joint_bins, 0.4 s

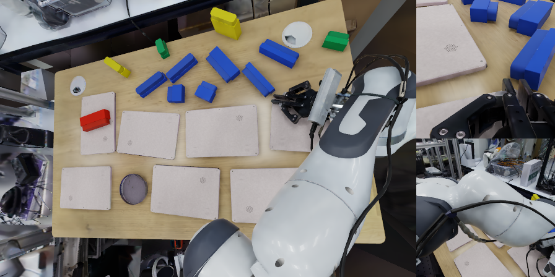R joints -31 68 -11 -62 68 88 44, 658 -221 24, 27 86 -43, 95 -31 0, 13. Camera 459 -199 700, 9 28 -95, 7 -96 -28

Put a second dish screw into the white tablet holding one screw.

127 127 128 128 128 128 127 106
